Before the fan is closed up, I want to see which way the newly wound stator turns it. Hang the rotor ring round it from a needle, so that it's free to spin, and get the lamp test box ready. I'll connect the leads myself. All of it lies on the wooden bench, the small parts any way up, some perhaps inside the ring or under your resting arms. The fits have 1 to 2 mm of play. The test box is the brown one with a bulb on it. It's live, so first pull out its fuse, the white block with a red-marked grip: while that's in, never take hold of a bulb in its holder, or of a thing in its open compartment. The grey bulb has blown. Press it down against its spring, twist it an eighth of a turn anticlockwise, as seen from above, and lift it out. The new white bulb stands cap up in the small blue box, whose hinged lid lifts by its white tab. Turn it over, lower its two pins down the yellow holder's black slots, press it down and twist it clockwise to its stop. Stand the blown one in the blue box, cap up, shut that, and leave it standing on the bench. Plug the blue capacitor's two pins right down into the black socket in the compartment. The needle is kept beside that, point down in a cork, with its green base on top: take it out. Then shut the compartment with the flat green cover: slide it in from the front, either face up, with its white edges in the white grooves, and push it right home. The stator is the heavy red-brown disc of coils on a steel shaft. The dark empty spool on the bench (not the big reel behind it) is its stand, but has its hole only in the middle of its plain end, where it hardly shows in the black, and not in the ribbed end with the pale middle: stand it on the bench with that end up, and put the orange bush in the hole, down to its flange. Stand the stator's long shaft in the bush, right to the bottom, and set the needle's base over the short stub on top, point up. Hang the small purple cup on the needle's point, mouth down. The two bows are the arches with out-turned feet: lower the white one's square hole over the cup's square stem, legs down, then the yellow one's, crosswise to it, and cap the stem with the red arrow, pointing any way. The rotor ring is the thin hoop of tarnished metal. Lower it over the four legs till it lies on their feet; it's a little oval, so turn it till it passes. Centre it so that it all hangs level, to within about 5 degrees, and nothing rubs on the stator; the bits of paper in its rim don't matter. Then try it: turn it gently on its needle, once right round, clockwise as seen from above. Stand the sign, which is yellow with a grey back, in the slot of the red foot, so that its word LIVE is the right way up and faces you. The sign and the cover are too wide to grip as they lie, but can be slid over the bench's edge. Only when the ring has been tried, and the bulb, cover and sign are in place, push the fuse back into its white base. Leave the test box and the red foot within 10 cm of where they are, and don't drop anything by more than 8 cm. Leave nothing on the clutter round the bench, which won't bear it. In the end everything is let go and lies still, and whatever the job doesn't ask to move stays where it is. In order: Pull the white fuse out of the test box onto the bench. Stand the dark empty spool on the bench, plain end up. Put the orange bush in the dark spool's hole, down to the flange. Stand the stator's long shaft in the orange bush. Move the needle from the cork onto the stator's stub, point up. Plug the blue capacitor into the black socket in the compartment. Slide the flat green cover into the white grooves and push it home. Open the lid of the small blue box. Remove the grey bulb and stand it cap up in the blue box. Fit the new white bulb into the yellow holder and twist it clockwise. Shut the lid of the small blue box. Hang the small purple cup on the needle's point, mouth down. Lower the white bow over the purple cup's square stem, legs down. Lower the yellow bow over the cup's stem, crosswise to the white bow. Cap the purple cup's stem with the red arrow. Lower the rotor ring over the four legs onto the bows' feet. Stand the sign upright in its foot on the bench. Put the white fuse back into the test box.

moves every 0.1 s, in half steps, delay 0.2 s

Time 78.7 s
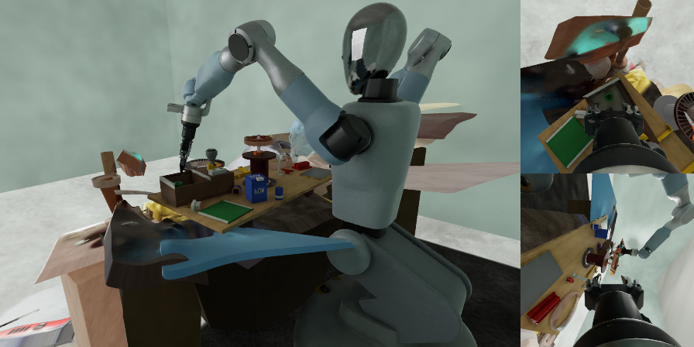C517 R559547576405528483478406473065e664465543 L424577515475597503489494599063e492472452

L496502501e483514491
L501502504
L501500504
hold
hold
